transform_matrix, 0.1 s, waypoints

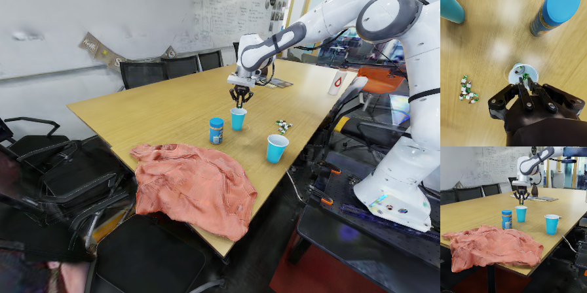R 700 -108 157, 2 2 -100, 95 30 2, 19. Camera 257 697 565, 45 -65 -61, -80 -60 4
matrix: -0.302 0.953 0.015 0.700 0.953 0.302 0.016 -0.108 0.010 0.019 -1.000 0.157; gripper: 0.019

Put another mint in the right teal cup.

matrix: -0.282 0.959 -0.005 0.703 0.959 0.282 -0.001 -0.115 0.001 -0.006 -1.000 0.150; gripper: 0.000
